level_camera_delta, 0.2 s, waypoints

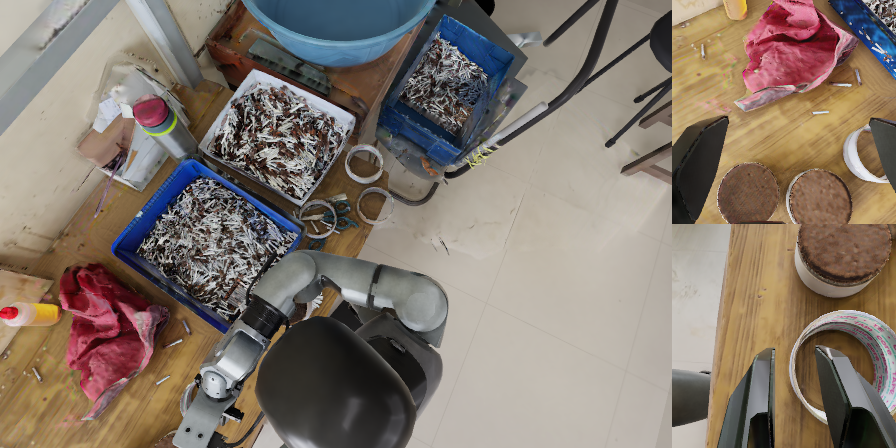R -204 709 -162, -25 77 -59, -92 1 40, 21. L -356 589 -221, -31 62 72, 90 -4 43, 82. Camera 794, 1 97 26, 100 -1 0

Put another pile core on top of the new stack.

R522483555498514503501 L500500500500500500501
